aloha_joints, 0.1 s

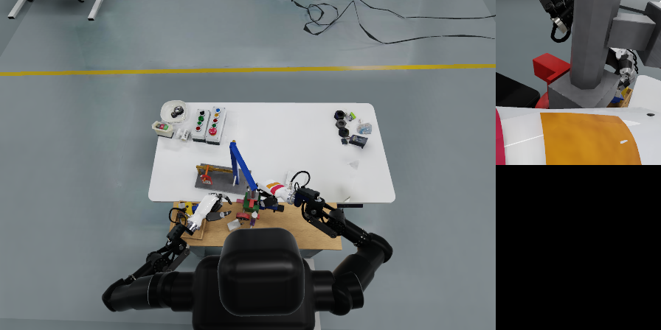R joints 35 -30 46 112 -74 21 -25, 331 -1 221, -38 84 -38, 88 46 13, 20, tips -70 114 181, -80 164 200, -69 120 144, -87 119 134, -108 124 126. L joints 6 39 -52 -116 92 15 0, 308 87 186, -4 -99 -17, 100 -5 4, 26, tips -1 142 170, 5 192 183, 17 144 132, 32 153 122, 53 161 116. Camera -15 8 1237, 44 1 -90, 1 -100 -1
[0.106, 0.683, -0.914, -2.029, 1.606, 0.269, 0.005, 0.28, -0.001, 0.142, 0.170, 0.005, 0.192, 0.183, 0.017, 0.144, 0.132, 0.032, 0.153, 0.122, 0.053, 0.161, 0.116, 0.619, -0.522, 0.801, 1.955, -1.295, 0.359, -0.436, 0.21, -0.070, 0.114, 0.181, -0.080, 0.164, 0.200, -0.069, 0.120, 0.144, -0.087, 0.119, 0.134, -0.108, 0.124, 0.126]

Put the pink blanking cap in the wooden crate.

[0.065, 0.681, -0.912, -2.038, 1.643, 0.252, 0.073, 0.34, -0.001, 0.142, 0.170, 0.005, 0.192, 0.183, 0.017, 0.144, 0.132, 0.032, 0.153, 0.122, 0.053, 0.161, 0.116, 0.619, -0.522, 0.801, 1.955, -1.295, 0.359, -0.436, 0.04, -0.070, 0.114, 0.181, -0.080, 0.164, 0.200, -0.069, 0.120, 0.144, -0.087, 0.119, 0.134, -0.108, 0.124, 0.126]
